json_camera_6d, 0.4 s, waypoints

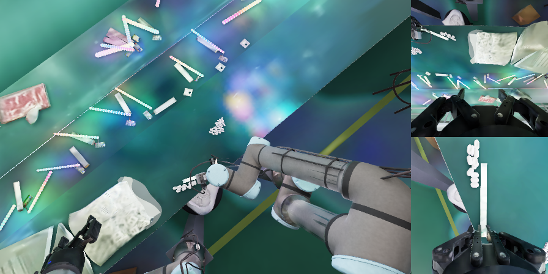R 53 167 1029, 4 11 99, -30 -95 12, 15. L -360 259 597, -31 -27 91, -78 62 -9, 88. Camera 1059, 0 -12 -99
{"right": {"position": [0.053, 0.167, 1.029], "rotation": [-0.952, 0.307, 0.007, -0.304, -0.946, 0.116], "gripper": 0.015}, "left": {"position": [-0.360, 0.259, 0.597], "rotation": [0.538, 0.741, 0.402, -0.783, 0.616, -0.087], "gripper": 0.088}}

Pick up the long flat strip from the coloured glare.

{"right": {"position": [0.068, 0.165, 1.030], "rotation": [-0.935, 0.355, 0.001, -0.352, -0.929, 0.113], "gripper": 0.000}, "left": {"position": [-0.360, 0.259, 0.597], "rotation": [0.538, 0.741, 0.402, -0.783, 0.616, -0.087], "gripper": 0.088}}
